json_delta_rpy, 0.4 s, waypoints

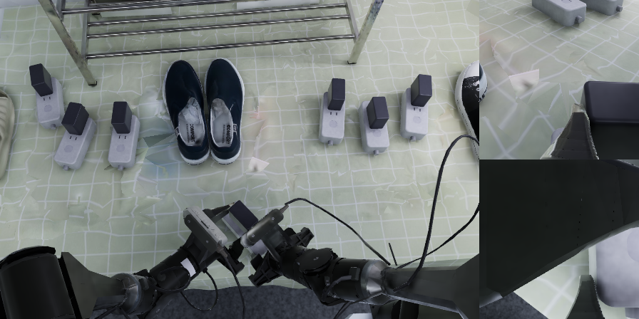R 148 -68 27, 37 29 -88, 60 -80 -1, 50. L 197 -19 83, 59 -74 -31, -78 -63 1, 56. Camera -3 -6 854, 39 -2 -92, -7 -100 0

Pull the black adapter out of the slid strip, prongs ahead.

{"right": {"position": {"x": 0.8, "y": -1.9, "z": -0.8}, "rotation": {"roll": -0.7, "pitch": -0.1, "yaw": -0.8}, "grip": 0.40}, "left": {"position": {"x": 0.7, "y": -0.2, "z": 7.3}, "rotation": {"roll": 0.1, "pitch": -0.2, "yaw": 0.0}, "grip": 0.15}}
